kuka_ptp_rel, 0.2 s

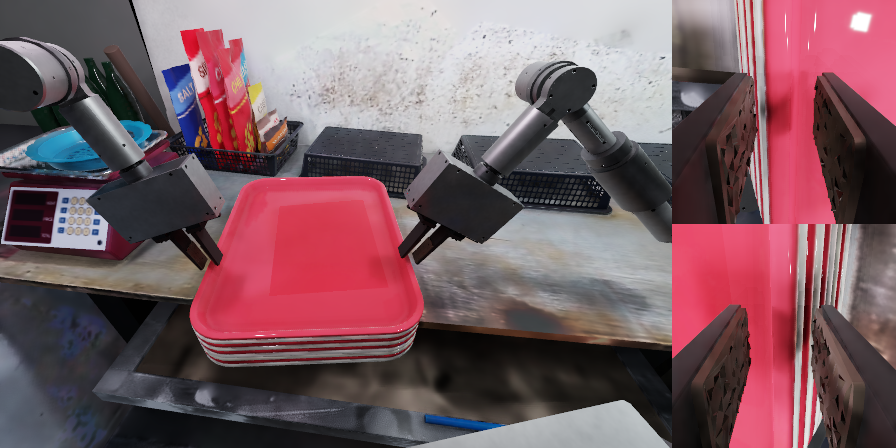R joints 144 -50 -98 -112 99 99 79, 420 -204 106, 7 49 -87, -12 -86 -50, 23. L joints 0 50 -31 -105 -108 79 -73, 465 140 107, -4 -30 -95, -12 -94 31, 21. Torso joints 0. Base. Head -11 37. Camera 80 -11 448, 78 -14 -61, -17 -98 0

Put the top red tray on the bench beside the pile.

R: PTP_REL {A1 -0.08, A2 -0.09, A3 -0.14, A4 0.00, A5 -0.19, A6 -0.16, A7 -0.09}
R: GRIP(21.9)
L: PTP_REL {A1 0.15, A2 0.00, A3 0.08, A4 -0.10, A5 0.18, A6 -0.19, A7 0.00}
L: GRIP(21.4)
